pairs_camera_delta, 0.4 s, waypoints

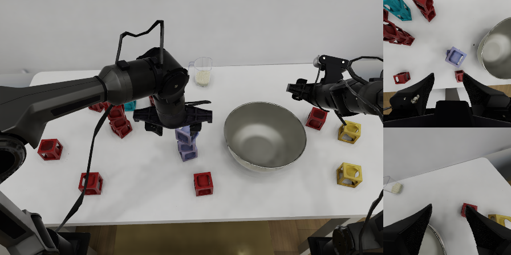R 326 -96 758, 5 -17 98, 97 25 -1, 68. L -36 6 639, 5 43 90, 100 2 -6, 67. Camera 695, -2 -59 -81

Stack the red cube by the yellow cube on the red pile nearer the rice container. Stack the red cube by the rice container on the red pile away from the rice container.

R: position x=+53 y=+55 z=+48 rotation rx=-8.4 ry=+13.8 rz=+7.7 | L: position x=+66 y=+118 z=+50 rotation rx=+9.0 ry=-7.8 rz=-7.6 grip=+1
